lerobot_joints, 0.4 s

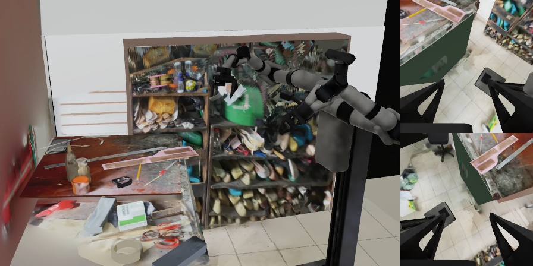R joints -21 76 24 -129 42 66 -71, 499 -260 185, 37 53 -77, 82 -57 0, 89. L joints 3 80 60 -137 52 72 -76, 439 260 185, 37 -53 -77, -82 -57 0, 89. Torso joints 709. Base. Camera 1265 1646 740, -31 -89 -34, -95 33 0
{"right_j1.pos": -20.8, "right_j2.pos": 76.1, "right_j3.pos": 23.7, "right_j4.pos": -129.3, "right_j5.pos": 41.6, "right_j6.pos": 66.0, "right_j7.pos": -71.2, "right_grip.pos": 99, "left_j1.pos": 3.1, "left_j2.pos": 80.4, "left_j3.pos": 60.2, "left_j4.pos": -137.3, "left_j5.pos": 51.9, "left_j6.pos": 71.8, "left_j7.pos": -76.3, "left_grip.pos": 99, "t1.pos": 709.0, "forward.pos": 0.0, "left.pos": 0.0, "turn_left.pos": 0.0}

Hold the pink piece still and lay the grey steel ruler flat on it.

{"right_j1.pos": -20.8, "right_j2.pos": 76.1, "right_j3.pos": 23.7, "right_j4.pos": -129.3, "right_j5.pos": 41.6, "right_j6.pos": 66.0, "right_j7.pos": -71.2, "right_grip.pos": 99, "left_j1.pos": 3.1, "left_j2.pos": 80.4, "left_j3.pos": 60.2, "left_j4.pos": -137.3, "left_j5.pos": 51.9, "left_j6.pos": 71.8, "left_j7.pos": -76.3, "left_grip.pos": 100, "t1.pos": 709.0, "forward.pos": 14.9, "left.pos": 13.5, "turn_left.pos": -0.8}
